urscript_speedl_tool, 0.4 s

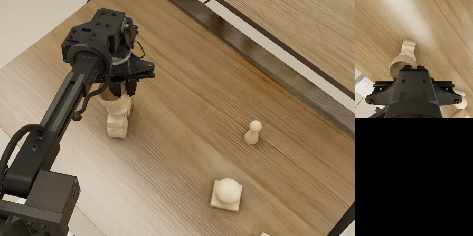R -85 634 357, 0 100 0, 99 0 11, 9. Camera 748, 0 90 43, 100 0 0

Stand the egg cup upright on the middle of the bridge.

speedl(in_tool([-0.002, 0.001, 0.011, 0.00, 0.00, 0.00]), a=5)
rq_move(241)
